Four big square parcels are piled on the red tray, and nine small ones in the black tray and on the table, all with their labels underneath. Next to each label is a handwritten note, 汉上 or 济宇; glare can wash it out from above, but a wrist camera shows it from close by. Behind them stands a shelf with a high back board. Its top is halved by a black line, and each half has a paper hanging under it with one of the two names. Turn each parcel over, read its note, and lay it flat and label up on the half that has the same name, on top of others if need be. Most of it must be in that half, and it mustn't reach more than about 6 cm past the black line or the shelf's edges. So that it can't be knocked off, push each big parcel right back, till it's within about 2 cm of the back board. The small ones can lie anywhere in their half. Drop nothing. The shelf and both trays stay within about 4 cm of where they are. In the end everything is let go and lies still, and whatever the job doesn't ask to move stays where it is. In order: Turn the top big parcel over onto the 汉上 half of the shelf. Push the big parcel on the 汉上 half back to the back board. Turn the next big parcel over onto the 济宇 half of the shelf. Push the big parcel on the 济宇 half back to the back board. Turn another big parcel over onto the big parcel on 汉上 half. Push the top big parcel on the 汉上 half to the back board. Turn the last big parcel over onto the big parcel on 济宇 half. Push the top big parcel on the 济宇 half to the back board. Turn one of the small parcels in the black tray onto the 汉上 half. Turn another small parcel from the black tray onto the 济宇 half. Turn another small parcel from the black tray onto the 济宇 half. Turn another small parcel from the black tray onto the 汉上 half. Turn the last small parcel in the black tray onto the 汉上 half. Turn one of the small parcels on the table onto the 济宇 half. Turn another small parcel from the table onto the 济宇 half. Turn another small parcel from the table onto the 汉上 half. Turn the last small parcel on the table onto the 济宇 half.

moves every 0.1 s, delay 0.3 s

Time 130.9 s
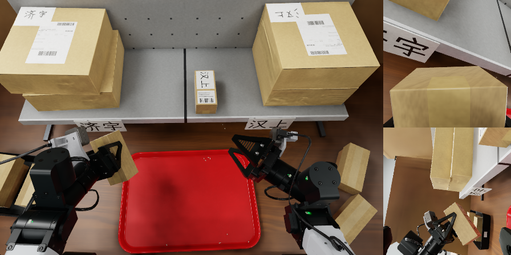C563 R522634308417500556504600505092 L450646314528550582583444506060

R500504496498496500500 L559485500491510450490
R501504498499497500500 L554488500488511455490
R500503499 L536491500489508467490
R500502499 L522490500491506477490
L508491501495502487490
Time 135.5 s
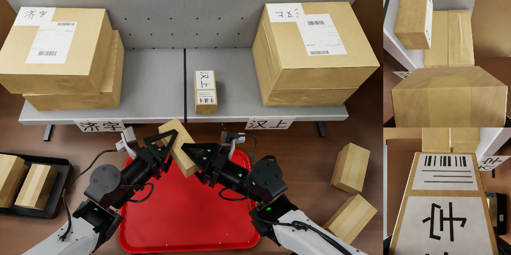C563 R493635305412502547500600496060 L489635315568502573501400501060

hold
L500499499500500500534
L500499499500500500534
L499499499500500500527
R502499501 L499502500
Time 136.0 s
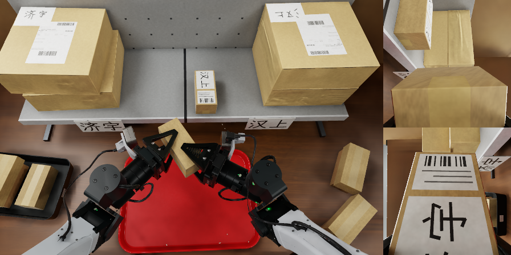C563 R493635305412502547500600496060 L489635315568502573501400501063

R502499501 L500503500
R502499501 L500503499
L495503494
L490503489
R499499503501501499490 L477504474499499502500
R498498506501502498490 L463512463498498504500
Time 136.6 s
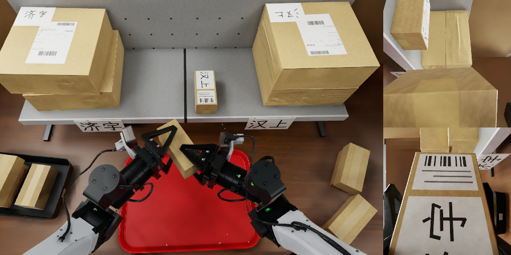C563 R492636304412503547501600496060 L489634315568501573501400501093

R489495524504508489490 L453513467501494512500
R481488543509514481490 L452512478503491519500
R478481554517519473490 L449515488504487531500
R480480559522522467490 L445512493505485538500
R487487556523522461490 L437501496505485545500
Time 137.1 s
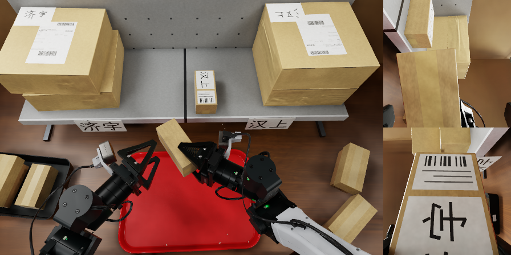C563 R490638308413511549508599493060 L476633304564505577505400502093

R493492553522521458490 L431498496504485549500
R500496546522518456490 L426501495497487552500
R504498541521516455490 L423504494491489554500
R508502534519514453490 L419506495483494552500
R511504530518513452490 L415511494476497550500
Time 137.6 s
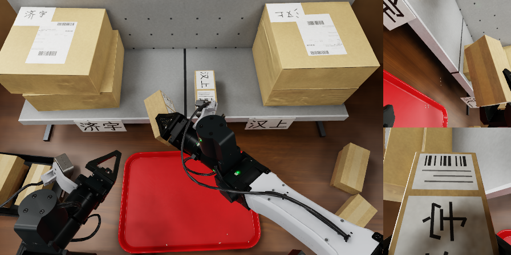C563 R481636327436537567553585504060 L449639300532536588549415517093

R514506525517511451490 L412514493470504544500
R517508521515510451490 L413515490467510539500
R518509520513509457490 L412515489466519532500
R517508521511508463490 L412515487465525527500
R514506526507506475490 L412514488467533520500
